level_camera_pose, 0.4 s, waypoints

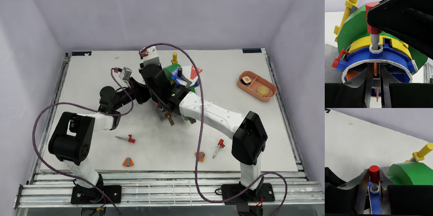R -58 696 580, -23 25 94, 96 -13 27, 16. L -52 773 547, 85 -12 51, 39 -50 -77, 11. Camera 971, -2 86 51, 100 2 0
R485674395477525594596487527016 L487693387585488551539450423011

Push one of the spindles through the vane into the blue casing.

R486677393477527593595488527000 L487693387585488551539450423000
